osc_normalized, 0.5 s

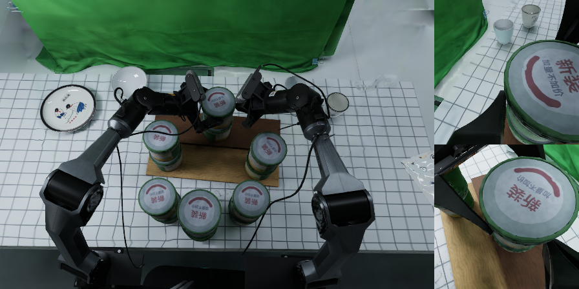R 435 -90 194, 29 61 -73, 91 -42 1, 0. L 430 -12 192, 30 -77 -56, -93 -36 -1, 95. Camera 12 -29 938, 38 0 -93, 4 -100 2

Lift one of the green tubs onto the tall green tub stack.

[-0.345, 0.024, 0.440, 0.008, -0.007, -0.041, 1.00, -0.340, 0.057, 0.434, -0.005, -0.003, -0.061, -0.09]
